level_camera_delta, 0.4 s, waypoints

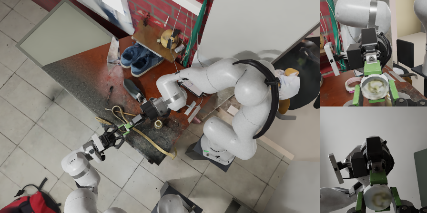R -155 1133 161, -84 0 -54, 0 100 0, 39. L -170 1137 152, 84 0 54, 54 0 -84, 39. Camera 1373, 1 97 23, 100 -1 0

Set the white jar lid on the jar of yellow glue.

R499499500500500500461 L500500500500500500523
